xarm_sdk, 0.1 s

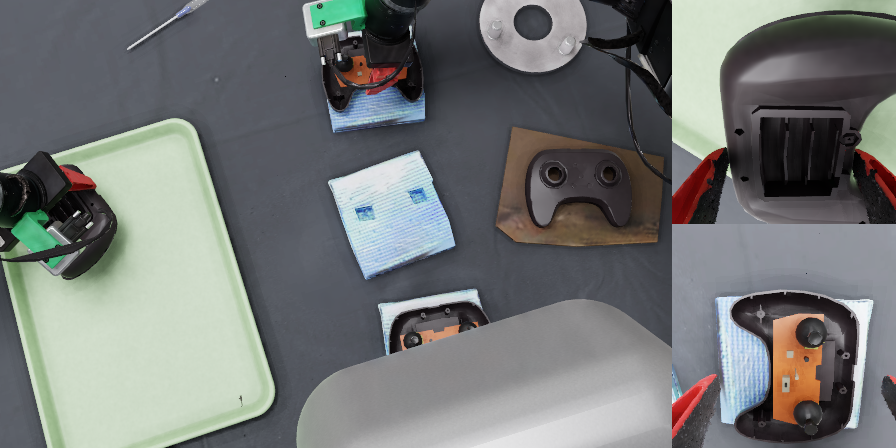R 559 -99 82, 4 24 -97, 99 -15 0, 87. L 495 294 61, 7 -33 -94, -36 87 -33, 67. Camera 174 68 1002, 21 -7 -98, -31 -95 0
right.set_servo_cartesian([559.4, -98.7, 81.6, 180.0, -13.9, 81.2])
right.set_gripper_position(757)
left.set_servo_cartesian([495.5, 293.9, 61.4, -160.4, -3.3, -158.5])
left.set_gripper_position(579)

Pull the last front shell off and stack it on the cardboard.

right.set_servo_cartesian([540.2, -112.0, 88.2, 180.7, -23.7, 81.3])
right.set_gripper_position(761)
left.set_servo_cartesian([488.6, 252.4, 93.3, -156.0, -12.9, -154.1])
left.set_gripper_position(225)
